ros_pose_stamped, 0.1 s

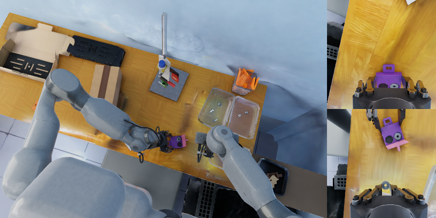R 327 -305 84, -1 1 -100, 99 13 -1, 19. L 323 -151 12, 20 -42 -88, 90 43 0, 58. Camera 123 -169 1282, 26 9 -96, 31 -95 0
right_pose: {position: {x: 0.3269, y: -0.3054, z: 0.0840}, orientation: {x: -0.660, y: -0.751, z: -0.001, w: 0.008}}
right_gripper: {position: 0.0190}
left_pose: {position: {x: 0.3234, y: -0.1507, z: 0.0119}, orientation: {x: 0.516, y: 0.822, z: -0.129, w: 0.205}}
left_gripper: {position: 0.0579}

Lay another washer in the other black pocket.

right_pose: {position: {x: 0.3264, y: -0.2375, z: 0.0813}, orientation: {x: -0.589, y: -0.808, z: 0.000, w: 0.008}}
right_gripper: {position: 0.0000}
left_pose: {position: {x: 0.3235, y: -0.1506, z: 0.0119}, orientation: {x: 0.516, y: 0.822, z: -0.129, w: 0.205}}
left_gripper: {position: 0.0167}
